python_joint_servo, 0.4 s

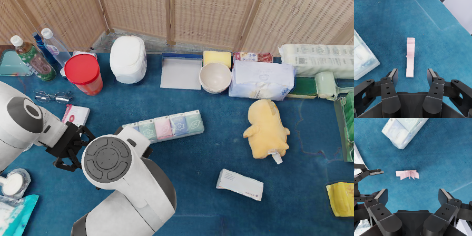R joints 28 3 22 -138 3 152 31, 339 174 182, 9 18 -98, -46 -87 -20, 85. L joints -5 12 24 -140 -35 119 112, 380 284 96, -23 -54 -81, -93 37 2, 50. Camera 241 8 873, 36 3 -93, 11 -99 1
right.servo_j([0.494, 0.061, 0.390, -2.401, 0.048, 2.650, 0.542])
right.gripper.move(0.085)
left.servo_j([-0.092, 0.204, 0.411, -2.438, -0.617, 2.075, 1.946])
left.gripper.move(0.050)

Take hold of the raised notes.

right.servo_j([0.498, 0.160, 0.386, -2.369, -0.012, 2.712, 0.529])
right.gripper.move(0.080)
left.servo_j([-0.070, 0.289, 0.403, -2.378, -0.664, 2.021, 2.018])
